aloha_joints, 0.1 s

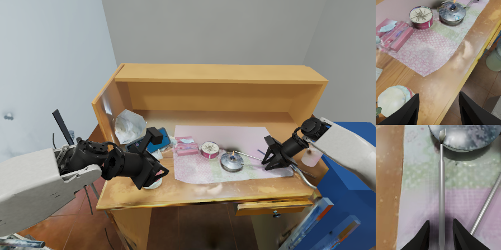R joints -49 -51 54 80 -13 -11 78, 630 -245 14, -5 60 -80, 100 9 0, 26. L joints 45 71 -54 -128 76 45 -2, 501 138 155, 46 -58 -67, -78 -63 1, 43. Torso joints -438. Base. Camera 155 61 577, 79 0 -61, 0 -100 0
[0.786, 1.234, -0.938, -2.242, 1.333, 0.782, -0.037, 0.48, -0.847, -0.896, 0.937, 1.391, -0.234, -0.191, 1.358, 0.28, -0.438, 0.000, 0.000, 0.000]

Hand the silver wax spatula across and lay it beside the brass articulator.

[0.786, 1.234, -0.938, -2.242, 1.333, 0.782, -0.037, 0.49, -0.848, -0.892, 0.939, 1.388, -0.231, -0.188, 1.358, 0.28, -0.438, 0.000, 0.000, -0.001]
